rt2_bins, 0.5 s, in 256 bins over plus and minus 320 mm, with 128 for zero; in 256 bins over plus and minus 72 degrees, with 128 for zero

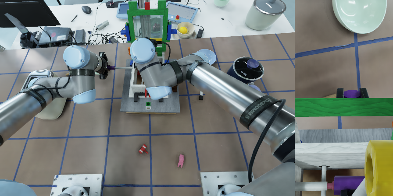R 622 -11 203, 44 -3 -89, -6 -100 1, 18. L 648 216 191, 50 -2 -86, 86 -5 50, 20. Camera 182 -28 795, 41 4 -91, -2 -100 -6

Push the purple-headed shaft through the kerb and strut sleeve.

0 128 128 128 128 128 128 255 128 126 128 128 128 128 255
